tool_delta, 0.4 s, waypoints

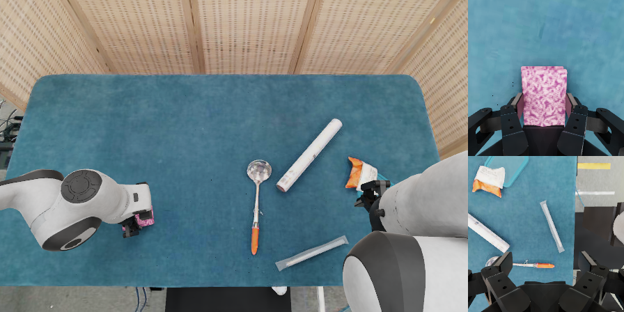R 245 551 72, 1 100 1, -2 1 -100, 85. L -286 850 145, 0 100 -1, 22 -1 -97, 53. Camera 873, 0 93 37, 100 0 0

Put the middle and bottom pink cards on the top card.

L502496502501501499491
